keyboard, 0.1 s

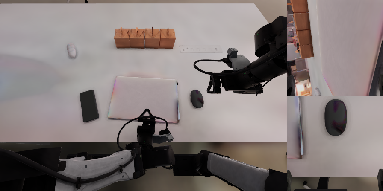R 293 370 198, -1 99 14, 100 1 0, 98. L 17 512 125, 9 42 90, -1 91 -42, 98. Camera 583, 0 90 43, 100 0 0

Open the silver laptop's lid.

L> a1
